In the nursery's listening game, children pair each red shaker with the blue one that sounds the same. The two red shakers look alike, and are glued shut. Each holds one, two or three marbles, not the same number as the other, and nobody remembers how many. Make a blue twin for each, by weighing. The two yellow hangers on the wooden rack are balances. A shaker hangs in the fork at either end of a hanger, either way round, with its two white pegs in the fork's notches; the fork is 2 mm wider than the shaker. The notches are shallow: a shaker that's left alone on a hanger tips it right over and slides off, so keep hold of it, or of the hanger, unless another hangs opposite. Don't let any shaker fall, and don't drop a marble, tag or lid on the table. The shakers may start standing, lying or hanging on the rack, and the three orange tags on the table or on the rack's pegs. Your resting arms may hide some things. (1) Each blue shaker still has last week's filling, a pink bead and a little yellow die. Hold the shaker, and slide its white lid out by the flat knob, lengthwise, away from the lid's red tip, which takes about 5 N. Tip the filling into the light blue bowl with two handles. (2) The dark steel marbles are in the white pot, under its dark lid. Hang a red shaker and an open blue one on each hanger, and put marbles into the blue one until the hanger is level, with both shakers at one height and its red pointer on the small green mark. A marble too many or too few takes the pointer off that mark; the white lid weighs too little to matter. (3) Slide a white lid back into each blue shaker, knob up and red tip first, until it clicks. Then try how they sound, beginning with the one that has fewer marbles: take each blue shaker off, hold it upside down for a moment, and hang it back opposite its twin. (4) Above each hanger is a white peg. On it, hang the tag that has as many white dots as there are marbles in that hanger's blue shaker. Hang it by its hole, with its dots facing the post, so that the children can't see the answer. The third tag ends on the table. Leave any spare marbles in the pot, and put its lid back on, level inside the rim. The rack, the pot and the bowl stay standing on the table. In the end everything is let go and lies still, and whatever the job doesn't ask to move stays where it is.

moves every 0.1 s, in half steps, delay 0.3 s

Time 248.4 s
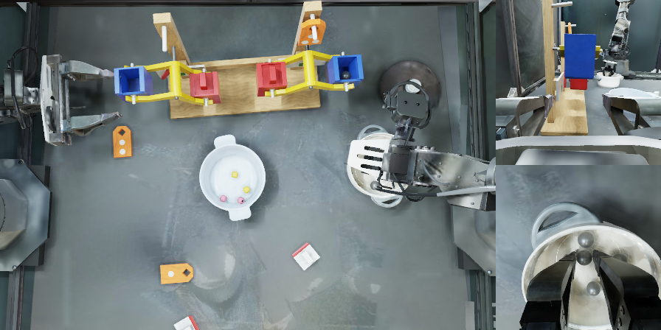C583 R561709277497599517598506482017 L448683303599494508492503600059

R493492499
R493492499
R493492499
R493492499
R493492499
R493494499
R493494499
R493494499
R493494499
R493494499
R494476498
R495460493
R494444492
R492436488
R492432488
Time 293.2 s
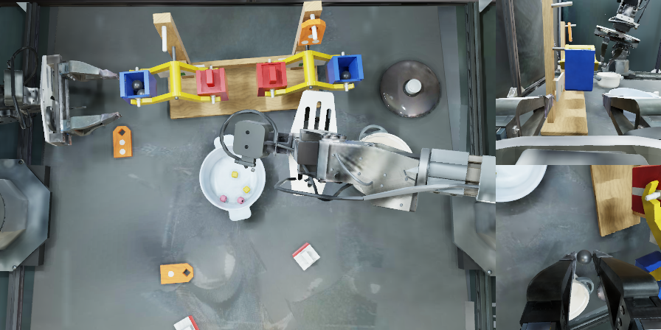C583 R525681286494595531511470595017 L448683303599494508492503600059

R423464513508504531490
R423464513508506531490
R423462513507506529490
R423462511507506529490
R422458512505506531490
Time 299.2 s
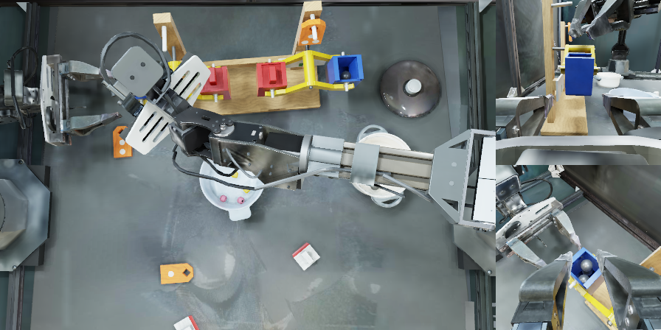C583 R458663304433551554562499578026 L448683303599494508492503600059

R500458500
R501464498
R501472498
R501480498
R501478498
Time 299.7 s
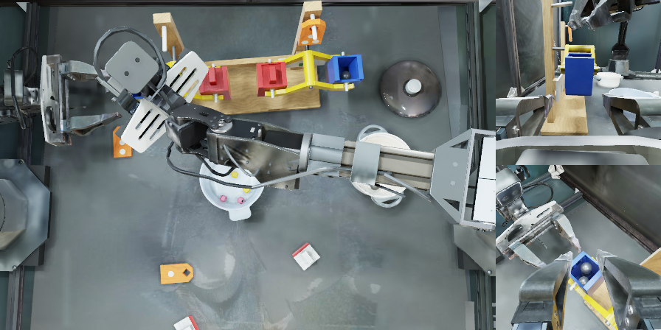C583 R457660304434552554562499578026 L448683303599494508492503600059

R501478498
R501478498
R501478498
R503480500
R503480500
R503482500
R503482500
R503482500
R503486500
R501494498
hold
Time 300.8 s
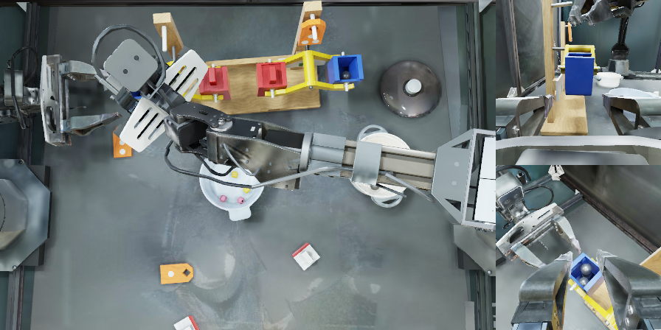C583 R457658304433552554562499578026 L448683303599494508492503600059

hold
hold
hold
R517504486497502497526
R532508472494502495526
R546508461492504494515
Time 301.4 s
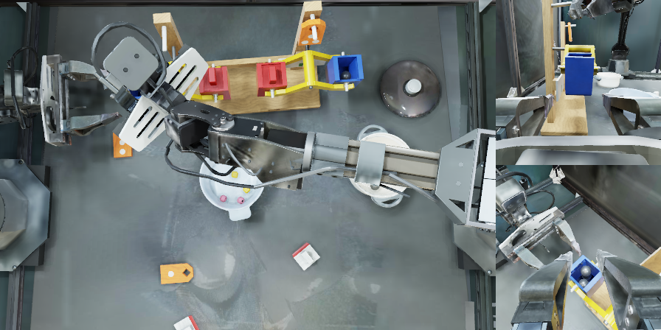C583 R457657304433551554562499578026 L448683303599494508492503600059

R554510449491504492500
R557510446491502492500
R561512447489502491500
R564512455491502492500
R567514458492502491500
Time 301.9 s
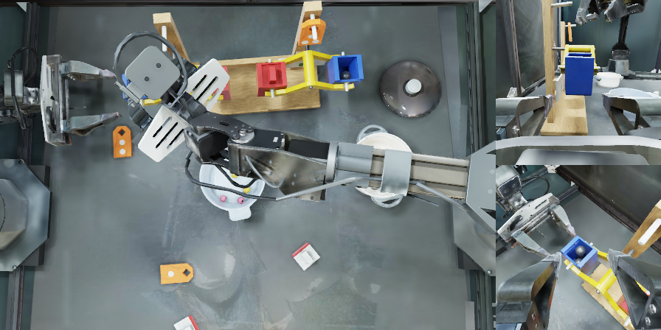C583 R466657299436555554564500577051 L448683303599494508492503600059

R568514460492502491500
R569516462493502489500
R571518466493502489500
R571522469493500489500
R571522471493500489500
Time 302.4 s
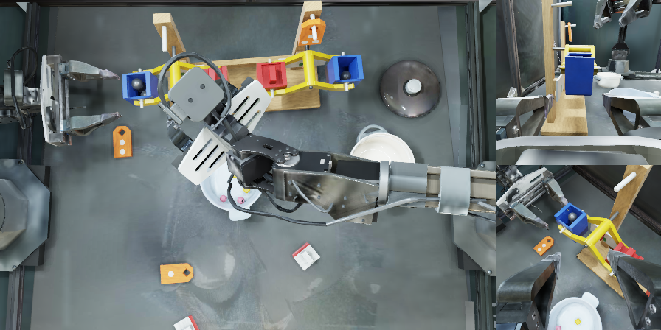C583 R481656291440561552566501575051 L448683303599494508492503600059

R573522476495500490500
R573524478496498489500
R572528480498498487500
R572530483498498487500
R573530485499498486500
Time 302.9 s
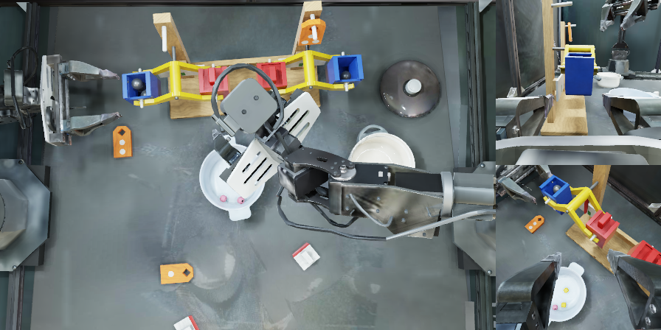C583 R498655286443565550566500575051 L448683303599494508492503600059

R573534488497496485500
R573536491497496485500
R574540497497498485500
R574540502499498486500
R574542508497498485500
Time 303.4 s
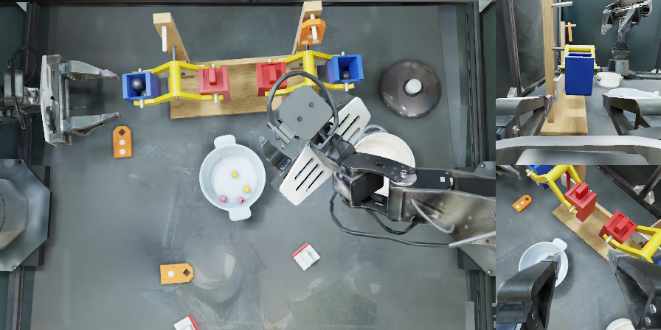C583 R513656284446568549565498576051 L448683303599494508492503600059

R573544510499498483500
R572546511497500485500
R572550511499500483500
R571552515497500482500
R568552516496502481500
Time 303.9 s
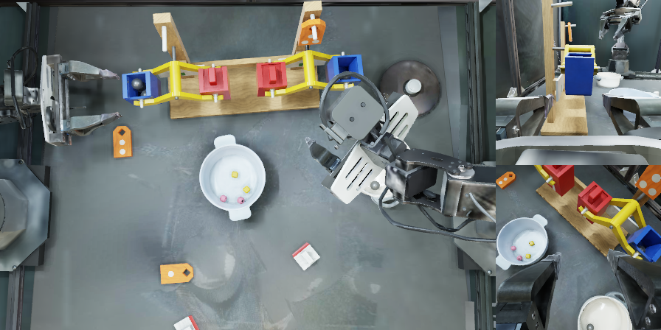C583 R531659285449572547563494578051 L448683303599494508492503600059

R568556518494504482500
R567556520493504481500
R567558523491504479500
R566560524490506478500
R563560525488510480500
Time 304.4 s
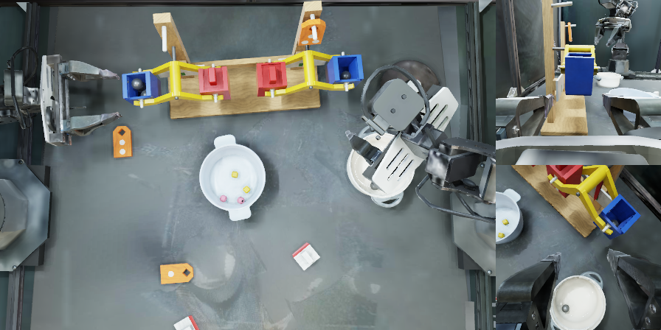C583 R546664288454575547562489578051 L448683303599494508492503600059

R562562526487512478500
R562562529483514477500
R562562532480516478500
R562564532476520479500
R561566530471522481500
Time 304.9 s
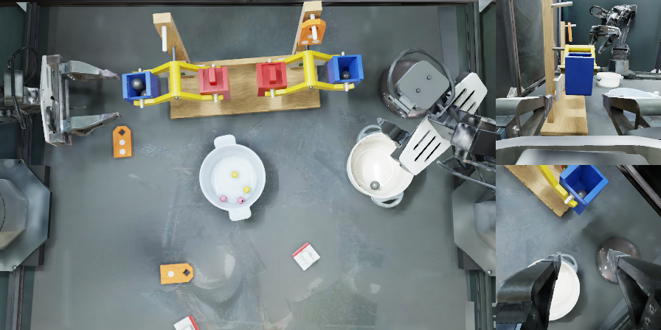C583 R560671295464581546565486575051 L448683303599494508492503600059

R559566529469524484500
R556566529466526484500
R552562528465526489500
R543554526467526493500
R527542518475518495500
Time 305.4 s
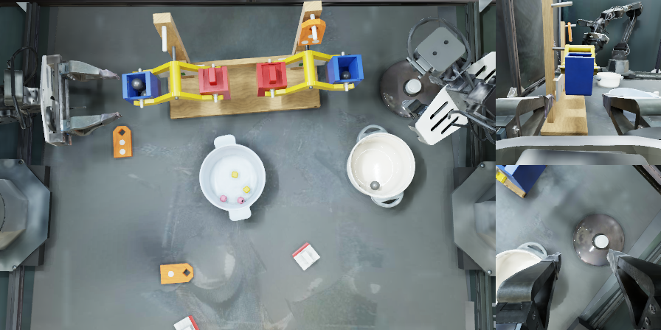C583 R574679303479590538574489566051 L448683303599494508492503600059

R518536513477516496500
R515534510479512498500
R513530509483510496500
R505532507487506497500
R495536503490502497500
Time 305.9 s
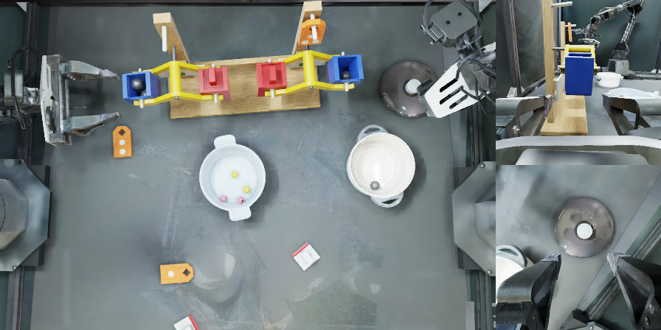C583 R582685308486595526583497556051 L448683303599494508492503600059

R492536504491500498500
R494532500491500498500
R496532499491500498500
R497536497491500495500
R498538496491502495500
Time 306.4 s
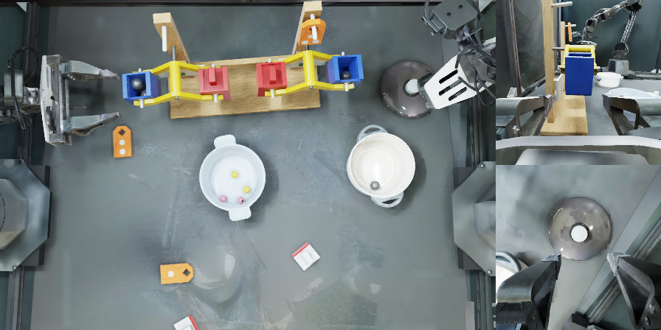C583 R583688310487596524585498553051 L448683303599494508492503600059

R498540496490502497500
R499538492490500497500
R502532491490500497500
R502530488490500497500
R503528490491502495500
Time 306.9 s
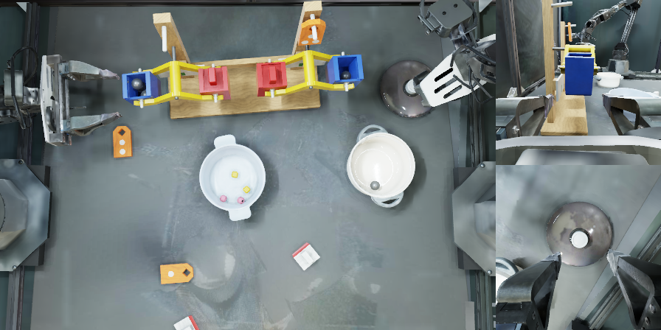C583 R582690311486596525585498553051 L448683303599494508492503600059

R502528488490502494500
R502528488488500495500
R502526488490500497500
R501526490490500497500
R501526490490500497500
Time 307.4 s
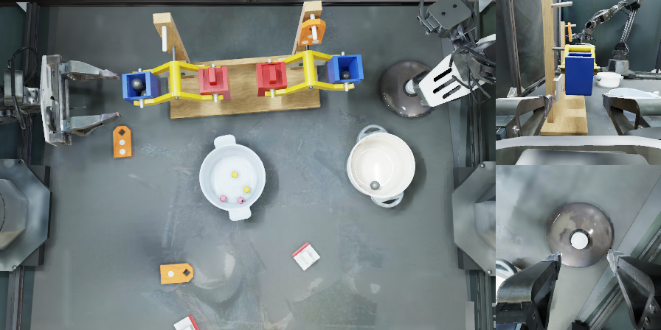C583 R582690312486596525585498553051 L448683303599494508492503600059

R502526491491500495500
R502526491491502495500
R501526490490502497500
R501526490490502497500
R502526491490500497500
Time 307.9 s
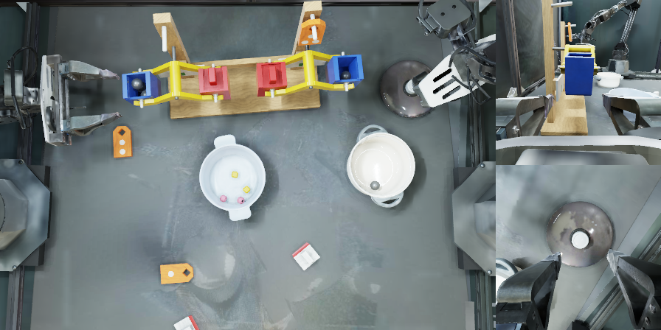C583 R582691311486596524585498553051 L448683303599494508492503600059

R502526491490500497500
R502526491490502497500
R502526491491502495500
R502526491491502495500
R502536488490502497500
R500548487490502497500
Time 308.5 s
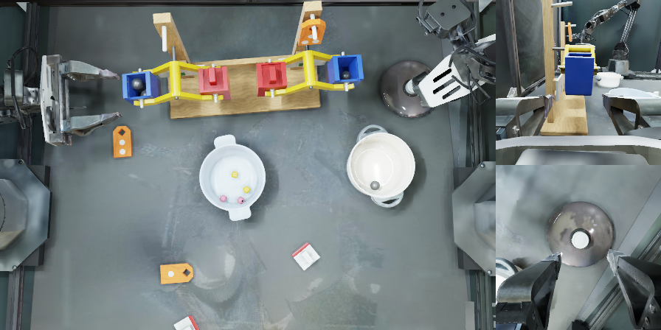C583 R582691311486596524585499553051 L448683303599494508492503600059

R502556486490502494500
R502558486490502494500
R500566487490500494500
R498566490490500497500
R498558490490500497500
